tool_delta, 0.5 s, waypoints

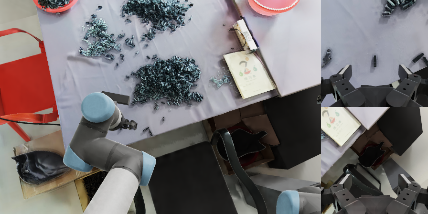R 472 533 133, 2 100 -2, 90 -2 -44, 85. L -158 781 125, -1 100 0, 98 1 -19, 85. Camera 834, 0 97 24, 100 0 0

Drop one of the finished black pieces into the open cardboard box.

L499500512500500500500
